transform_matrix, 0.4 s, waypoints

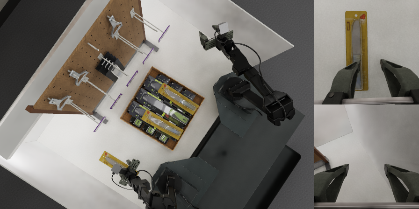R 288 -433 272, 75 -35 -56, -48 -87 -9, 69. L 237 380 63, 41 2 -91, 7 -100 1, 43. Camera 251 54 1436, 3 -4 -100, -82 -57 0
right matrix: 0.458 -0.478 0.750 0.288 -0.337 -0.874 -0.351 -0.433 0.823 -0.092 -0.561 0.272; gripper: 0.069
left matrix: 0.908 0.068 0.414 0.237 0.066 -0.998 0.020 0.380 0.414 0.009 -0.910 0.063; gripper: 0.043

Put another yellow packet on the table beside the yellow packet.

right matrix: 0.457 -0.477 0.751 0.288 -0.337 -0.874 -0.351 -0.433 0.823 -0.092 -0.560 0.272
left matrix: 0.894 0.095 0.439 0.227 0.080 -0.995 0.053 0.220 0.442 -0.013 -0.897 0.118
